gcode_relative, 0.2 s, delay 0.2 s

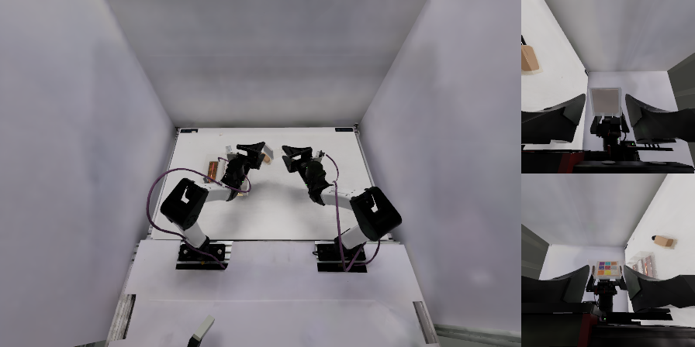R 385 -73 229, 94 35 -1, 1 -7 -100, 70. L 406 40 224, 93 -38 1, -1 -1 100, 82. Camera -196 25 966, 54 2 -84, 0 -100 -2

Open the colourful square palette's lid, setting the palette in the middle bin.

T1 G91 G1 X-3.6 Y13.5 Z-6.3 A-6.2 B-1.0 C3.9 S29.5
T2 G91 G1 X-24.9 Y21.7 Z-33.0 A10.6 B4.8 C1.5 S82.2
